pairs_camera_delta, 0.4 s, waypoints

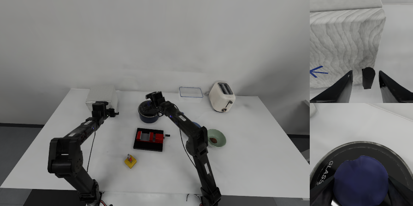R -37 15 932, -41 -3 91, 86 -35 37, 60. L -321 54 903, -1 -20 98, 100 3 1, 33. Camera 824, 3 -68 -73

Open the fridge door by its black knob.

R: position x=+2 y=-31 z=-32 rotation rx=+0.6 ry=+0.4 rz=-0.3 grip=-30 | L: position x=+2 y=-1 z=+3 rotation rx=+0.2 ry=+0.4 rz=+0.2 grip=-4
